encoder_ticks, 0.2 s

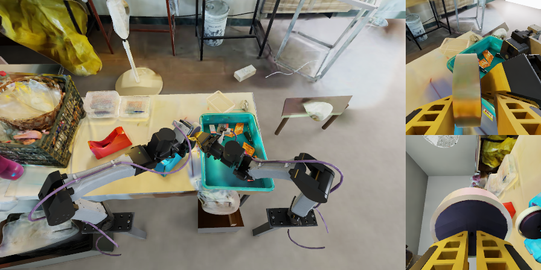R joints 57 100 50 49 8 90, 295 13 221, 66 75 -2, -1 -2 -100, 5. L joints -55 84 63 -6 -11 -6, 285 43 237, 65 -61 -44, -68 -73 0, 37. Camera -144 17 987, 50 -3 -87, -3 -100 2
2696,3182,2617,2601,2143,3070,5,1424,3008,2767,1985,1928,1982,37

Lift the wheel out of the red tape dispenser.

2696,3182,2615,2601,2144,3070,0,1438,2939,2766,1890,1956,1912,51
